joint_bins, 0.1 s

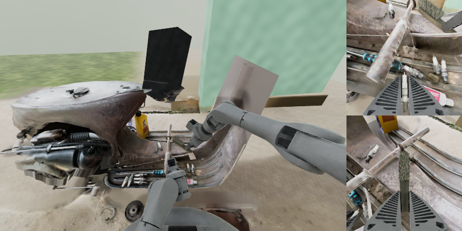R joints 11 -27 -69 -66 51 -57 13, 662 -60 95, 34 31 -89, 69 -73 0, 19. L joints 57 -12 21 -103 -31 49 51, 506 24 22, 60 3 -80, 22 -97 12, 16. Base. Camera 35 26 735, 84 0 -54, 0 -100 0

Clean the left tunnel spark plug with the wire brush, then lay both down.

128 128 128 129 128 129 128 0 128 128 128 128 128 128 128 0 128 128 128
